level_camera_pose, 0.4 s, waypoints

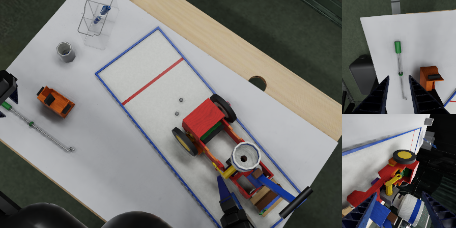R 123 1088 99, -30 46 84, -40 -85 33, 89. L -389 1123 295, 3 100 -3, 64 0 77, 40. Camera 1197, 0 97 24, 100 0 0
R531772275470546584460415533089 L403781324503600497564500577040

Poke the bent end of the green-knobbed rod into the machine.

R531772275470546584459415533090 L395784330498600501558501581040
